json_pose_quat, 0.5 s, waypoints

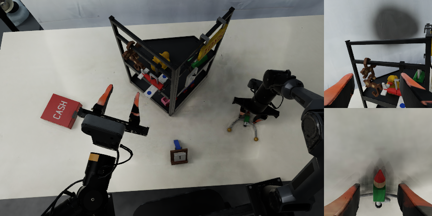R 291 -286 16, -24 11 -96, -43 -90 0, 52. L 283 138 362, 94 -34 0, -33 -93 -16, 60. Camera 73 59 874, 31 -2 -95, -8 -100 -1
{"right": {"position": [0.291, -0.286, 0.016], "rotation": [0.027, -0.967, 0.216, 0.132], "gripper": 0.052}, "left": {"position": [0.283, 0.138, 0.362], "rotation": [0.065, 0.686, -0.175, 0.703], "gripper": 0.060}}

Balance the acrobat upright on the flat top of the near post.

{"right": {"position": [0.290, -0.286, 0.014], "rotation": [0.027, -0.968, 0.214, 0.129], "gripper": 0.048}, "left": {"rotation": [0.066, 0.686, -0.175, 0.703]}}
